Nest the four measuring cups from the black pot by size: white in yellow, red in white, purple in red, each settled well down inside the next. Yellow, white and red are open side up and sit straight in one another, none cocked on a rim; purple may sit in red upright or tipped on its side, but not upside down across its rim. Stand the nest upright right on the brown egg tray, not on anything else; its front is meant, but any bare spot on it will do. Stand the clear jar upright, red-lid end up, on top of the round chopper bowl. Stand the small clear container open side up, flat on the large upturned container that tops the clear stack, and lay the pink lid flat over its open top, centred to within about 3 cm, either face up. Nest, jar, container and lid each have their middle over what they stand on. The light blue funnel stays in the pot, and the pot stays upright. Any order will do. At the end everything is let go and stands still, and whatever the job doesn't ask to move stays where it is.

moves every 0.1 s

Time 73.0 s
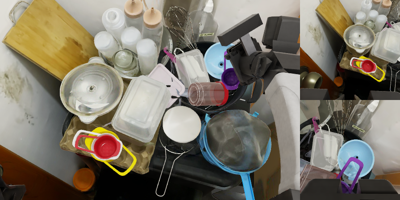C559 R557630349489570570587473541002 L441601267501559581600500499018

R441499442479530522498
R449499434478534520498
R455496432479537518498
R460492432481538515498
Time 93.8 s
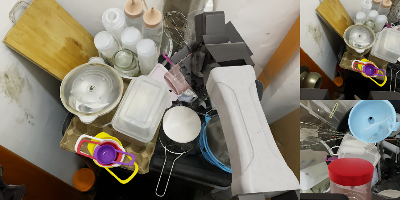C559 R518629349504579562563546437070 L441601267501559581600500499018

R443408533545480472490
R439414530545482473490
R434419530545483475490
R431431531545484476490
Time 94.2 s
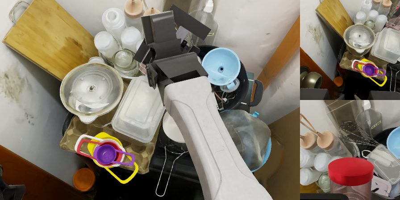C559 R500619352508557582588535467070 L441601267501559581600500499018

R429438531544485477490
R429443523544488479490
R428445516544491481490
R429454504542494484490
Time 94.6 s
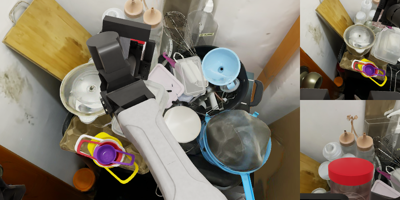C559 R479617354506531595598514490070 L441601267501559581600500499018

R430459493540496487490
R436465480537499490490
R442467471535501493490
R457471472531503499490
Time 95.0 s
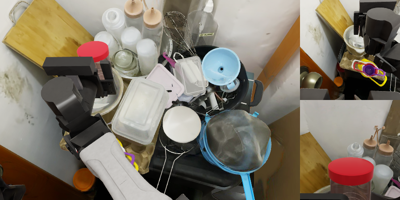C559 R460621345504508600600493497070 L441601267501559581600500499018

R469474477528503503490
R483477489522503508490
R492480497518502510490
R496479502515500511490
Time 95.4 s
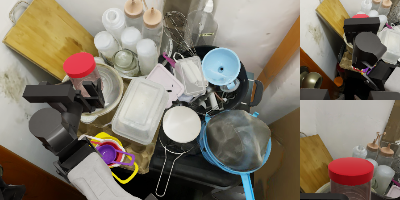C559 R455623340506496600599490494070 L441601267501559581600500499018

R494481501513499510490
R492480501511498510490
R492480502510498509490
R491480501509497509490
